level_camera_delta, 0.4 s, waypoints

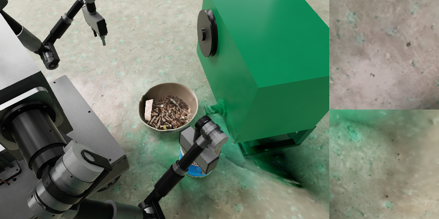R 114 958 412, 1 100 0, 59 0 -81, 82. L -349 963 1128, 0 100 1, 62 0 -79, 82. Camera 1294, 0 82 57, 100 0 0

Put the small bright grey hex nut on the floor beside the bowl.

R506503547506489496500 L499501501
